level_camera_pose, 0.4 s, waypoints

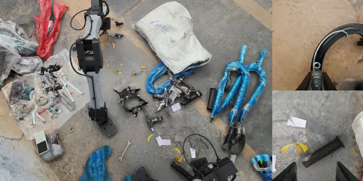R 277 911 -102, 16 99 5, 28 0 -96, 47. L -192 1009 682, 3 92 39, 100 -2 -3, 13. Camera 1068, 0 96 27, 100 0 0
R569728225516599505528500404047 L452752421503592539600498497013

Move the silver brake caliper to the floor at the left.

R569728225516599505528500404048 L452753420501592538600499498000
